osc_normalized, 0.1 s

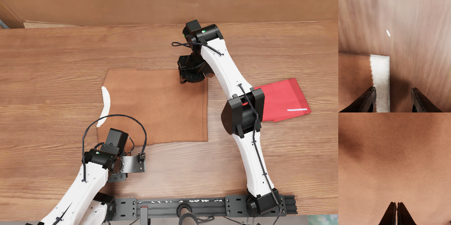R 446 -23 82, -12 32 -94, -96 -29 3, 0. L 141 212 22, 7 1 -100, -99 -8 -7, 35. Camera 35 36 906, 33 0 -94, -2 -100 0

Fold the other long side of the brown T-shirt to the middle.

[0.000, 0.000, 0.000, 0.000, 0.000, 0.000, 1.00, -0.004, 0.001, 0.041, 0.000, 0.000, 0.000, 0.20]
